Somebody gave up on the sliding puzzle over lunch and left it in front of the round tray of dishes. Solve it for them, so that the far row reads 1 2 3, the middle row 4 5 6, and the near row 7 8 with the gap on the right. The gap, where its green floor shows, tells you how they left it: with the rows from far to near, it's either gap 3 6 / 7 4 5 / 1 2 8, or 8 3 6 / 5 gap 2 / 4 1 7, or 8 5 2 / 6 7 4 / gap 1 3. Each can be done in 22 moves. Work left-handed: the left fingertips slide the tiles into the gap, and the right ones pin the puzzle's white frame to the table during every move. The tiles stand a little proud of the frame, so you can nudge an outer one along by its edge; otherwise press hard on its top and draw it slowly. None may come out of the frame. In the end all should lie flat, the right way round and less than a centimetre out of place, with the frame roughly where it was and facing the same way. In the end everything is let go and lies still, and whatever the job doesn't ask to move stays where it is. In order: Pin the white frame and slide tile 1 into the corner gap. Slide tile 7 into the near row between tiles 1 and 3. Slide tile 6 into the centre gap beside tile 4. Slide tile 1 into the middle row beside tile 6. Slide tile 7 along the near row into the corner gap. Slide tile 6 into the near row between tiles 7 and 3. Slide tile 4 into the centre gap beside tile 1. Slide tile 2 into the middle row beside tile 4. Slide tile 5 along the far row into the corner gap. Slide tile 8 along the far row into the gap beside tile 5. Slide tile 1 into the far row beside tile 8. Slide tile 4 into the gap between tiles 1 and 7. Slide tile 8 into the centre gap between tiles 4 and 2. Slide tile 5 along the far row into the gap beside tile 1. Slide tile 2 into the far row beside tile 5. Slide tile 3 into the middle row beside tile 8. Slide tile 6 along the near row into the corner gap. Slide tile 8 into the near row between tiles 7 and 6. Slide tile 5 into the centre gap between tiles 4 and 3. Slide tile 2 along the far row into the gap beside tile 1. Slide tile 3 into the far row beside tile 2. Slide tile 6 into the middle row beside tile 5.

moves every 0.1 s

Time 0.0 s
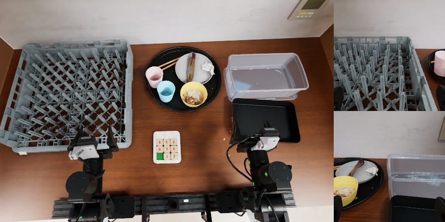C569 R568651299501507600600497499093 L439651294490507599599501510093

R496500500499498500460 L502501501497501502460
R493500500497495500460 L504503502495503503460
R486501501495491500460 L509503502491506508460
R480498501494486500460 L514496502490509512460
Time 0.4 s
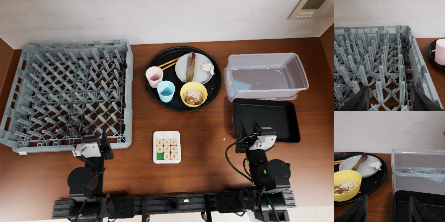C569 R566654300496513599600497504032 L440656295491518598600505508032

R476492500494484500460 L519489502491512515460
R475489500495483499478 L520485503492514516478
R474489500495482499500 L520487503492514517500
R473491500495482499500 L520488503492515517500
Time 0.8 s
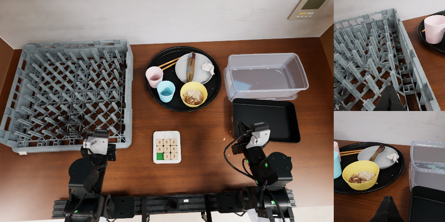C569 R559655300481522596598499520000 L445658295500533595598520493000

R474491500495482499500 L520488503493516517500
R474492499496482499500 L520487503494516517500
R473492499496481500500 L521488503494517517500
R473493499496481500500 L521488503494517517500
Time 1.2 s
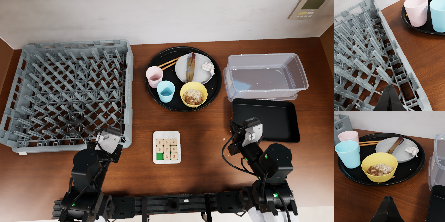C569 R552656300466531589594503535000 L451659295509546588590534474000

R473492500496481500500 L520488503494517517500
R473492500496481500500 L520488504494518517500
R473492500496481500500 L519488504495518516500
R471492499497480500500 L520489504496519516500
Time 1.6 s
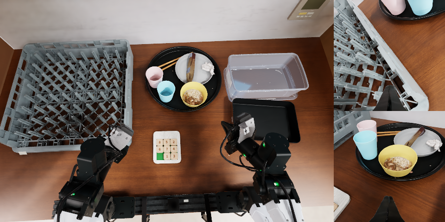C569 R546659301452539579587508549000 L457661295515559579577543453000

R471493499497480500500 L521489504496520515500
R471494499497480500500 L522489504496520515500
R472494499497480500500 L522490504496520515500
R472495499497481500500 L522490504496521514500
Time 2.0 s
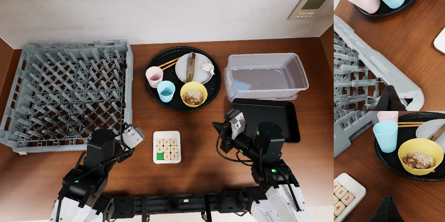C569 R539661300440546565577513562000 L463663294519570568558548434000

R472496499497481501500 L521491504496521514500
R473496500497481501500 L521492504496521513500
R473497500497480501500 L523492503497522513500
R473497500497480501500 L523493503497522512500
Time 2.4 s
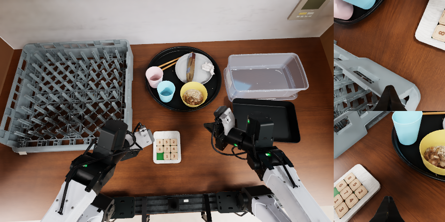C569 R532666300430553549566521572000 L469666293521581556534547419000

R472497499498480502500 L523494503497523512500
R472497500498480502500 L523494503496523511500
R473499500497481502500 L523495502496523511500
R473499500497481503500 L524496502496524510500
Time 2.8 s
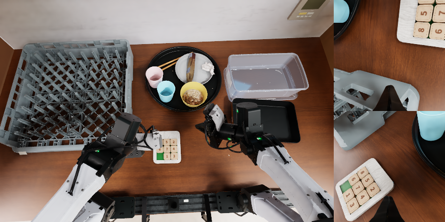C569 R525669300424556531554528580000 L475668292520588543508542409000

R473500500497481503500 L525497501496524510500
R473500500497480503500 L525498501496525509500
R473501500497480504500 L525498500496525508500
R473501501498481504500 L525499499495525508500
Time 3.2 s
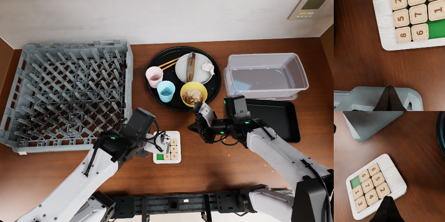C569 R518673300420559512540537584000 L480671290516594530481532407000

R473503501498481505500 L526500498495525508500
R473503501498481505500 L526501498494525507500
R476505501498483505500 L525502497494525507500
R478505501500485505500 L525502497494524506500
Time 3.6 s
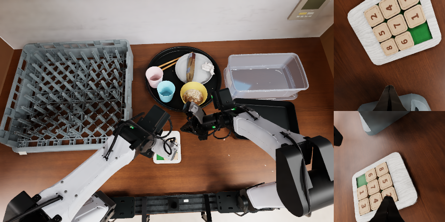C569 R512678300419558496527543586000 L486674288511598518458521412000

R484501501501489505500 L520499499497518503500
R489501501502492505500 L518499499497516502500
R492502502503495505500 L516498499497514501500
R493504501502496504500 L517499499497514501500
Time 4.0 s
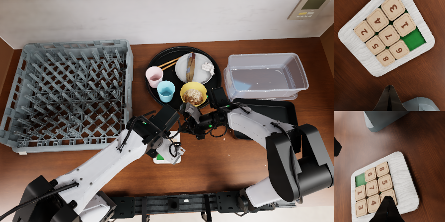C569 R510681300419557490521544587000 L490676286507599510441512420000

R493504501502497504500 L516499499497512501500
R494503499501497504500 L514497500498509499500
R494504497500497503500 L513497500498509499500
R495505496500497503500 L513497499497509499500
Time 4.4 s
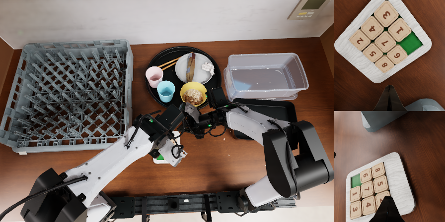C569 R509683301418557491520543588000 L491677285504600507435508425000

R495507496500497503500 L515499498497510500500
R495506495500497503500 L514499499497509499500
R496505493499497503500 L512497500499506498500
R496502493499497503500 L509495502499504498500
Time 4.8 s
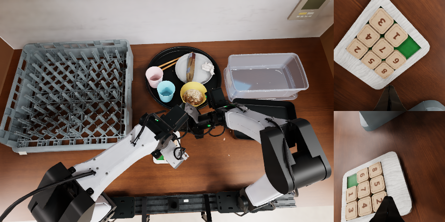C569 R509684302418557491520543588000 L493679284502600504429504430000

R496501493499497503500 L509494502500503497500
R496501493499497503500 L509494502500502497500
R496501493499497503500 L509495502500501497500
R496501495500498502500 L507496502
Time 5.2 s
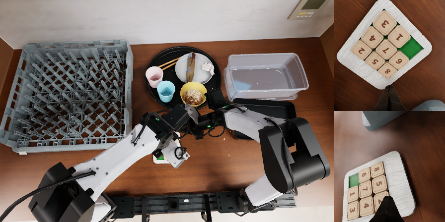C569 R509685300418556490518543588000 L495678285504600504428505431000

R497500497 L504498501
R499499498 L502499500
hold
hold
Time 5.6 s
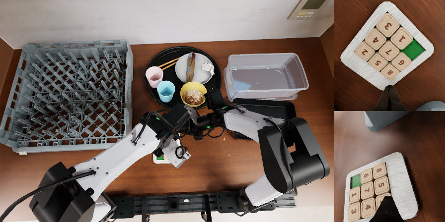C569 R508685300417555489517543589000 L495677285505600504428506431000

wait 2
R500508502
R501515503
R501517503
R502517501
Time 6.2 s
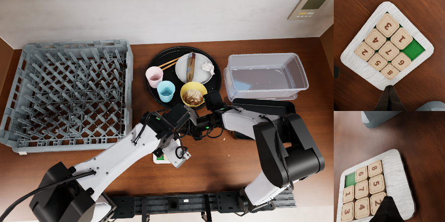C569 R508688300417555489517543589000 L495677285505600503428506431000

R502513503
R502512503
R502512503
R502511504
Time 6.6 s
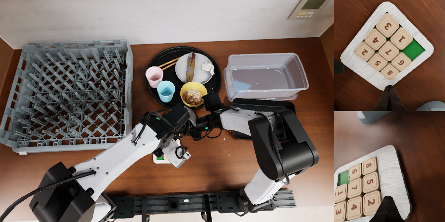C569 R508692301417555489516543589000 L495677285505600503428506431000

R503509503
R503508503
R502508503
R502507502
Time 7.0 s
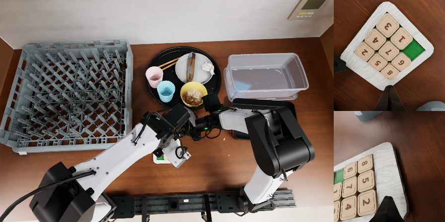C569 R508694301417555489516543589000 L495677285505600503428506431000

R503505502
R503503502
R503502502
R502502502
R502502502
R502502502
R502501501
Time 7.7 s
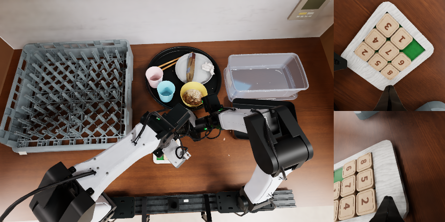C569 R508695301417555488516543589000 L495677285505600503428506431000

R501501502
R501500502
R501500502
R501500502
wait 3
R501503501 L504508497499500499500
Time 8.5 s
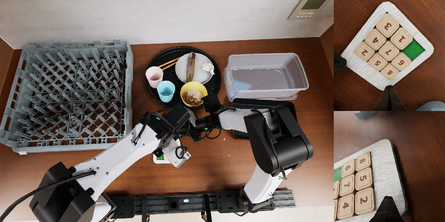C569 R508695301417555489517543589000 L496677285505600503428506431000

R501506501 L508516495
R503509501 L511526489497500498500
R504510501 L510533484495499498500
R504509500 L504530482494498499500
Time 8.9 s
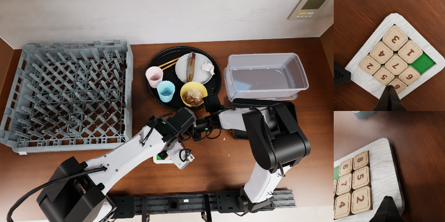C569 R508696301416553488515544588000 L500683284507600504427508432000

R505511500 L503526482494498499500
R506513501500500497500 L503523484495498499500
R507514501500500496500 L502522484495498499500
R508515501500501495500 L500520485495498499500
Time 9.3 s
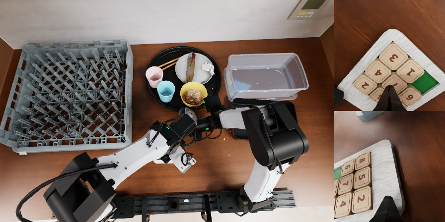C569 R508696301414549487513545589000 L502689281509600501427507432000

R507515501500501494500 L498516487496498500500
R507515501500501493500 L496514489496498501500
R507515501500501492500 L494514489496499501500
R507515501500502492500 L493515490496499502500
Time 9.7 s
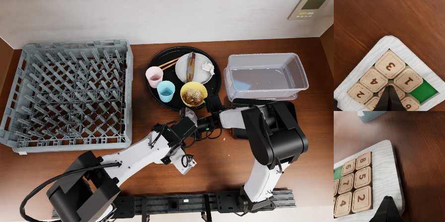C569 R508696301413548487512544589000 L502692279508600500428506431000

R507515502500502492500 L493515489495499502500
R507515501499502492500 L493515490495499502500
R507515501500502492500 L494512491496499501500
R507515502500502492500 L494510492497499501500
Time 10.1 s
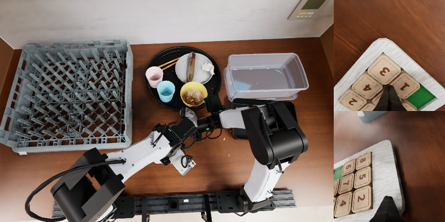C569 R508696301413548487512545589000 L502694279507600498427503431000

R507515501500502492500 L495508493
R507515501500502492500 L495507493
R507515501500502492500 L495507493
R507515501500502492500 L495507493
R507515501500502492500 L496505494
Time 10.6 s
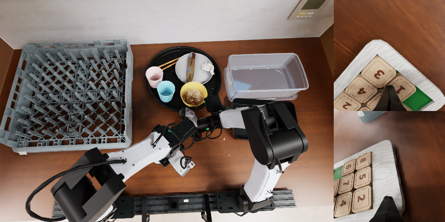C569 R508696301413548487512545589000 L501695277506600497428502431000

R507515501500502492500 L498503496
R507515501500502492500 L499501498
R507515501500502492500 L500501500
R507515501500502492500
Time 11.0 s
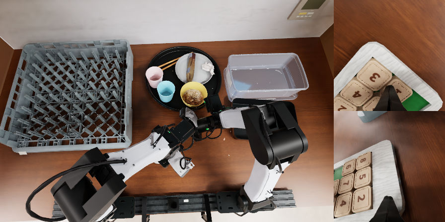C569 R508696301413548487512545589000 L500696277506600496428501431000

R507515501500502492500
R507515501500502492500
R507515501500502492500
R507515501500502492500 L496510497498500503500
R507515501500502492500 L493520495495500505500
R507515501500502492500 L489519494494499506500
R507515501500502492500 L486518493493498507500
